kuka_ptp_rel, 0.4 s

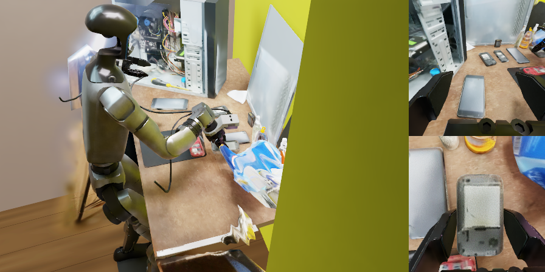R joints -48 -23 25 8 96 43 -78, 338 -109 47, 48 -11 -87, -23 -97 0, 54. L joints 9 19 78 -40 -16 51 -83, 165 279 177, 90 -35 -25, -35 -93 4, 82. Camera -72 -1047 917, 26 73 -63, 94 -34 -1

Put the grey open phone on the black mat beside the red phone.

R: PTP_REL {A1 -1.85, A2 -0.34, A3 4.32, A4 -2.87, A5 -2.42, A6 1.76, A7 5.49}
R: GRIP(42.7)
